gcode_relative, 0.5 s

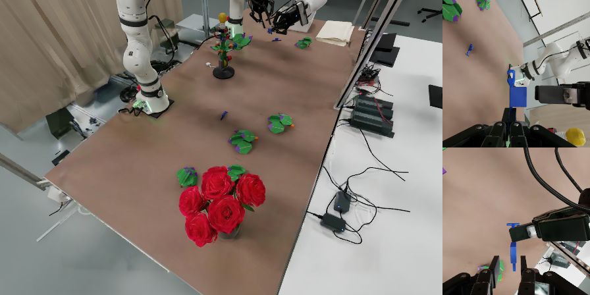R 457 -4 376, 50 1 -87, 70 58 41, 31. L 473 29 332, -54 -77 -33, -50 -2 87, 3. Camera 859 -1159 866, -32 51 -80, 86 50 -3

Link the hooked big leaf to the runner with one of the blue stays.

T1 G91 G1 X9.1 Y1.1 Z-15.1 A0.0 B0.0 C0.0 S31.4
T2 G91 G1 X0.0 Y0.0 Z0.0 A0.0 B0.0 C0.0 S0.2
